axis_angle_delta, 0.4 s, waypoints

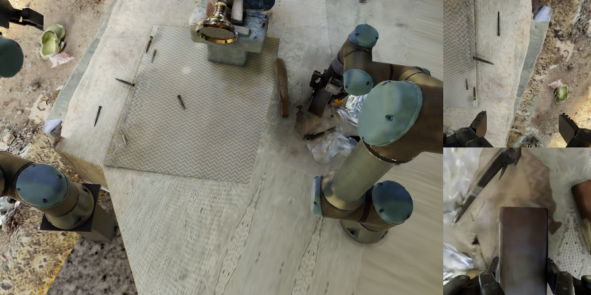R 429 -358 65, 1 13 -99, 37 92 12, 57. L 379 532 405, 47 0 -88, -1 100 0, 87. Camera -295 -17 1115, 43 1 -90, 5 -100 1

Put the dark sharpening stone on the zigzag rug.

right position: 0.2 -0.1 2.5; rotation: -0.10 -0.99 -0.01 0.4; gripper: 1.7
left gripper: 8.8
